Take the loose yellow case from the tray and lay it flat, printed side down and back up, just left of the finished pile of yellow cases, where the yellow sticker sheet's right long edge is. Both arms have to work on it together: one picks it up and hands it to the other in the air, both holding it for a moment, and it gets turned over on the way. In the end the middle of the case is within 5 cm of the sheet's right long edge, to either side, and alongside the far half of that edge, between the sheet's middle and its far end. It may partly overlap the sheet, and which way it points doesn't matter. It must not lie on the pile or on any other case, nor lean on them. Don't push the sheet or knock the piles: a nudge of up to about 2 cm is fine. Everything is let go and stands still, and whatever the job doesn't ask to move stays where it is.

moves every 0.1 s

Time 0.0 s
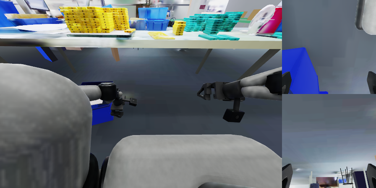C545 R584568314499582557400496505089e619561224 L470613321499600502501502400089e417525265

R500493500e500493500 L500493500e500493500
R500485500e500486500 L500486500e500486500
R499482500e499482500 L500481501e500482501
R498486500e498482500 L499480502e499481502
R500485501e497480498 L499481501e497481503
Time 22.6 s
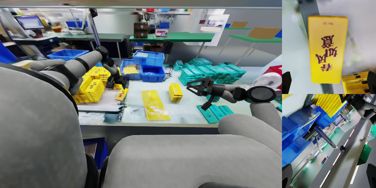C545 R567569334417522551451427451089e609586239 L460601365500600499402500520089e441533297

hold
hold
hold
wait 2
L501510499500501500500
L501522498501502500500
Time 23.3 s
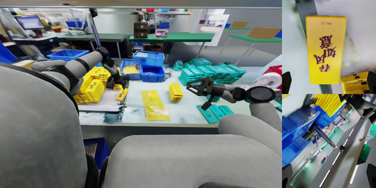C545 R567569334416521551452427451089e609586239 L460603365499600500402499521089e440535297

L503531497500503499500
L502531496
L502525498500502499500
L505518499
L504514499e502504500
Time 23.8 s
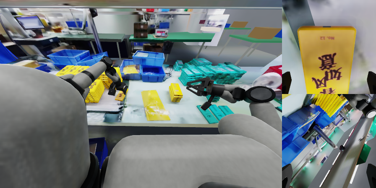C545 R567569334416521551452427451089e609586239 L461617364500600499403500524089e440546297

L502512499e502498501
L501507502
L499502505
L499504503
L501504502e503490502
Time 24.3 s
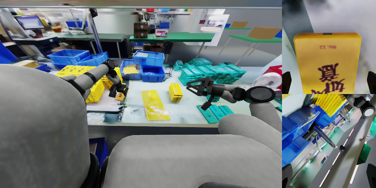C545 R567569334416521551452427451089e609586239 L461621363500600499403500525089e440546297

L502505501e504487502
L498500504
L497501505
L499503502
L501501502e503491502
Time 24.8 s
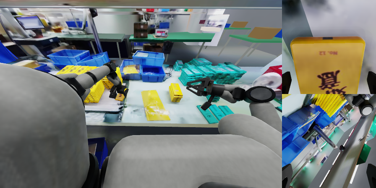C545 R567569334416521551452427451089e609586239 L461623363500600499403500525089e441544297

L501500502e503491502
L500498502
L500498502
L500498502
hold
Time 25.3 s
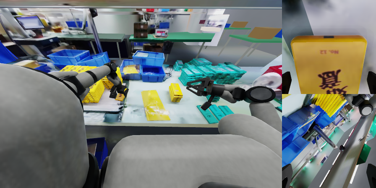C545 R567569334416521551452427451089e609586239 L461623364500600500403500525089e442542298

hold
hold
hold
hold
L500499500500500501460
L500499500500500500460
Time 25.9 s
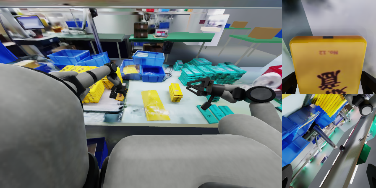C545 R567569334416521551452427451089e609586239 L461623364500600500403500525069e442542298

L501499500500500500460
L501499500500500500460
L501499501500500500460
L501499500500500500460
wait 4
R493500502496499501500 L501489500
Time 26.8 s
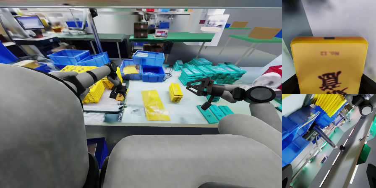C545 R567569334416521551453426452089e609586239 L461623363500600499403500525063e442541297

R486501505493498503500 L502478499
R484502505488496504500 L502471500500500499490
R487501505485494506500 L500470501500500498490
R488501505484494506500 L504474498498498493490e503477500
R488501505484494505500 L507476496496497489490e504479500
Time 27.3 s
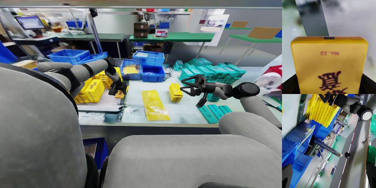C545 R559570336410520538467411468089e615578245 L463613362507600496403508522063e441535297

R488501504484494505500 L507474500496494485490
R489500505485495505500 L509474500495494484490
R489500505486495505500 L509479495493494483490
R490500504486495505500 L510482492493494483490
R490499504486495505500 L513483491493495483490e500495500
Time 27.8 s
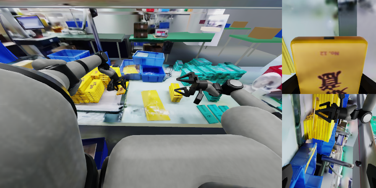C545 R553571338404517523481402491089e621566253 L469603361537593490408538509063e441532297

R490499505486495505500 L514481492493494482490e500495499
R490498506486495505500 L513479493494494483490
R490496505486495505500 L517476493494494482490
R489494504487494506500 L516479491493494482490
R488494504487494506500 L515480490493494483490
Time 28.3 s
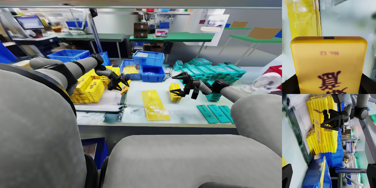C545 R547573340401511511491402519089e620558263 L477595356564575485423564494063e440532296

R488495504487494506500 L517478491494494482490
R488494504488494507500 L517477492495494482490
R488495504489494507500 L518477493495494482490
R487495503489494506500 L521478491495494482490
R488495504493496504500 L524478491495494482490e486502489
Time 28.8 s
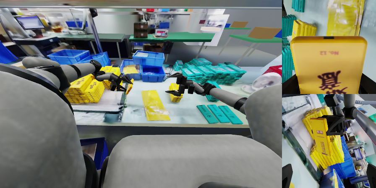C545 R541573343400502501499409541089e616556272 L487587351586550486448583478063e437531293

R488495504497497502500 L523477491495494482490e484504487
R488497504 L521481489494494483490
R487499503e494511502 L522483487494494483490
R488500504e495513501 L526481487494494482490
R488500504 L526480487494494481490e483513485
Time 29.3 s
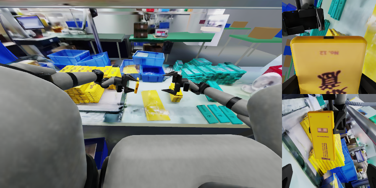C545 R535573345400501499499409542089e613559275 L500578345598521493478591465063e431532287

R488501503 L526481487495495484490e482516484
R489501503 L522489486495496488490
R491501502 L517493487496497491490
R493500501 L514490491498497492490
R495500501 L512487495499498495490
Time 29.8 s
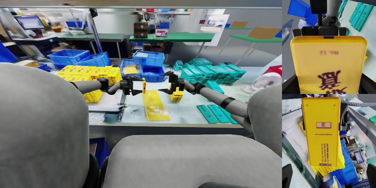C545 R531573347400500499500409543089e610562277 L510574340600504499496591458063e426537282

R496500501 L510489495499499497490e493508493
R496500501 L509490495e493511493
R497500501 L507494495
L505499495499500498490
R499500501 L505495496
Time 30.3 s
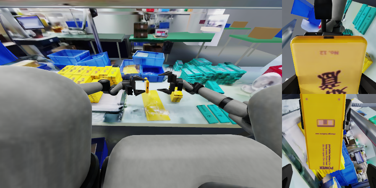C545 R529573347400500499500409542089e610563278 L514572338600502500498590457063e424540280

R499501501 L506494496
R498501501 L505493497
L505493497e497506497
L504492497e497507496
L502495498
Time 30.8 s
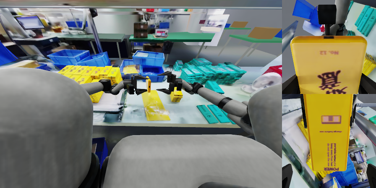C545 R528574347400500499500409543089e609563278 L516570338600501500499591458064e423541279

L500499498
L501497499
L501496499
L501496499
L501496499
L500497500
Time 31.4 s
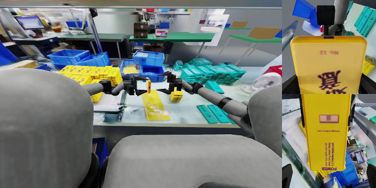C545 R528574347400500498499409542089e609563278 L516570337600501500499591458064e423542279

L500497500
L500498500
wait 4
R491499500500501501500
R482500500
R476499498
R477498498
R481497498
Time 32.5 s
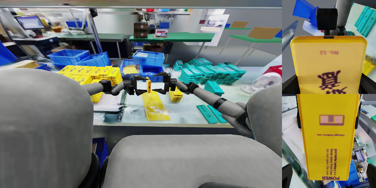C545 R520575348400501500499409542089e607567279 L516570337600501500499591458064e423542279

R484498498
R488499497e495509499
R489499497e496509498 Le499505498
R491499498 Le499505498
R493497499
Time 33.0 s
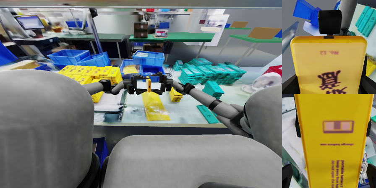C545 R515575348400500500500410543089e604570279 L516570337600501499499591459064e423543279

R494497498
R494498498
R493498498 L499499501
R493498498 L499498501
R495498498
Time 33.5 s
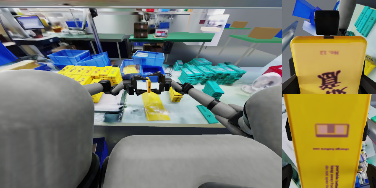C545 R513574348400500500500409542089e604571279 L516570337600501499499591458064e423543279

R497499498500500501460 L501498500
R498499498500500501460
R498499497500500501460
R499498498500500501460
R499498498500500501460
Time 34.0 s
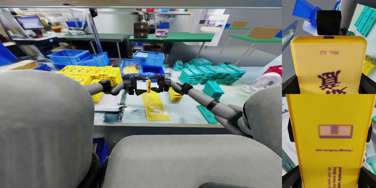C545 R512575348400500500500409542063e603571279 L515570337600501500499591458064e423543279

R499497498500499501460
R499497498
R500498499
hold
R500498500
R500498500
R500498499
R499498499
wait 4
L500499500500500499527
L500499500500500499528
L500499500500500500524
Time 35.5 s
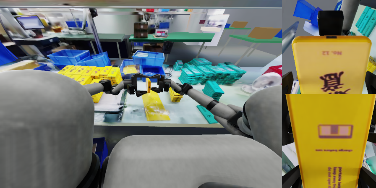C545 R512575348400499500500409542063e603571279 L516569337600500499500591459087e423543279

L498502499499500500505
L498501500
L498501500
hold
R509501502501500496490 L489500499
R516502503501500493490 L479499499
R518502505502499487490 L476498499
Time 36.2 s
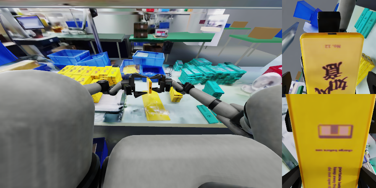C545 R515576348400506499494409542063e605568279 L512569336600500499500591458089e422542277

R515502507502499482490 L479497499
R513501508503498480490 L483495497
R511502508503498481490 L484495498
R511503509503499481490 L484494497
R513505510502499480490 L484492496
